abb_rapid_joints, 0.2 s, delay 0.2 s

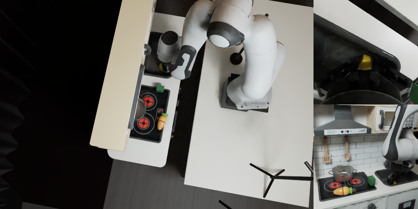R joints -20 25 6 -151 -5 178 98, 409 -82 -36, 5 3 -100, -46 89 1, 35. Camera 354 466 1500, 3 -21 -98, -99 -17 0
MoveAbsJ [-20.4,25.4,6.3,-150.7,-4.9,178.4,97.9], vmax, fine, tool0;
g_MoveTo 35.4;

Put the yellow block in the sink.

MoveAbsJ [-21.5,22.0,7.5,-151.9,-4.6,176.3,98.2], vmax, fine, tool0;
g_MoveTo 51.2;
